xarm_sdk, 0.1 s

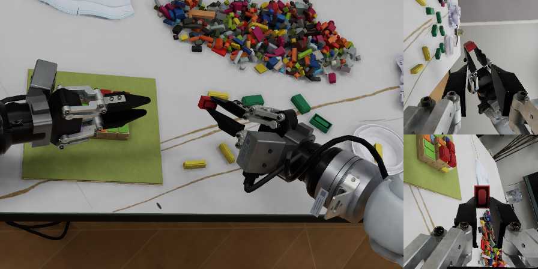R 563 -307 103, 76 59 -26, 46 -21 86, 16. L 553 -201 113, 17 -99 0, -4 0 100, 27. Camera -15 -13 854, 55 -28 -78, -16 -96 23
right.set_servo_cartesian([563.0, -307.5, 102.8, 107.0, -25.5, 120.0])
right.set_gripper_position(135)
left.set_servo_cartesian([553.0, -201.2, 113.0, 89.9, -2.1, 9.8])
left.set_gripper_position(235)

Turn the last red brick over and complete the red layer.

right.set_servo_cartesian([562.9, -290.5, 103.8, 99.2, -16.9, 131.3])
right.set_gripper_position(0)
left.set_servo_cartesian([555.5, -206.2, 110.2, 89.7, -0.1, 9.9])
left.set_gripper_position(233)
